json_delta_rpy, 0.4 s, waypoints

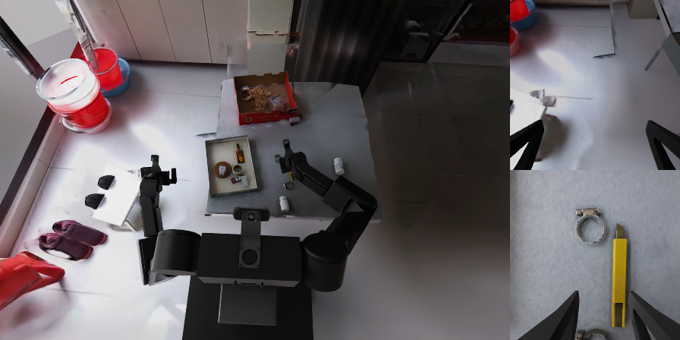R 502 -148 55, 34 11 -93, 32 -95 0, 46. L 432 408 100, 78 3 -62, 2 -100 -3, 99. Camera -160 -11 1255, 47 1 -88, 4 -100 1

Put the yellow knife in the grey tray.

{"right": {"position": {"x": 5.8, "y": -17.6, "z": -46.3}, "rotation": {"roll": 0.0, "pitch": 0.9, "yaw": -1.0}}, "left": {"position": {"x": -0.1, "y": -0.1, "z": 0.0}}}
